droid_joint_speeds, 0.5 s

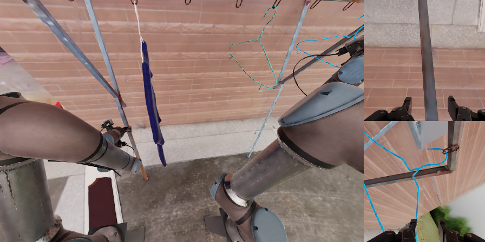R joints 33 -76 91 -196 -94 -238, 503 -866 1200, 48 -87 0, -46 -25 85, 34. L joints 72 -55 134 -218 -75 -13, 612 320 654, 77 2 -63, -4 100 -1, 57. Camera 67 6 1356, 63 -12 -77, -12 -99 5

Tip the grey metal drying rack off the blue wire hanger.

done
